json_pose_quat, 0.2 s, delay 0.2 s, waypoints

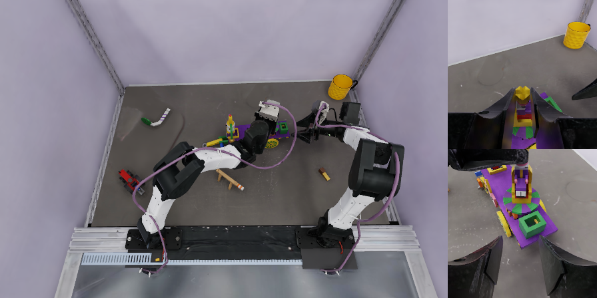R 386 -235 130, 36 91 -20, 93 -37 0, 48. L 421 -138 189, 91 -41 0, -41 -91 1, 18. Camera -162 12 954, 49 4 -87, 0 -100 -4
{"right": {"position": [0.386, -0.235, 0.130], "rotation": [0.354, -0.639, -0.437, -0.524], "gripper": 0.048}, "left": {"position": [0.421, -0.138, 0.189], "rotation": [0.151, 0.693, -0.146, 0.690], "gripper": 0.018}}

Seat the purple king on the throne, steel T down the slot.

{"right": {"position": [0.386, -0.235, 0.131], "rotation": [0.353, -0.640, -0.437, -0.524]}, "left": {"position": [0.420, -0.140, 0.179], "rotation": [0.149, 0.693, -0.143, 0.691], "gripper": 0.000}}
